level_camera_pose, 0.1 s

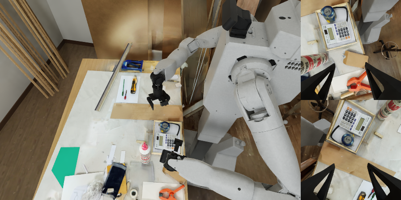R 56 1025 681, 10 95 -30, -93 -2 -37, 86. L 126 1036 350, 14 91 38, 94 0 -34, 80. Camera 1195, 0 82 58, 100 0 0
R514756420510595470407498463086 L531759338514591538594500466080

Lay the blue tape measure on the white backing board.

R514755422511595471407499462087
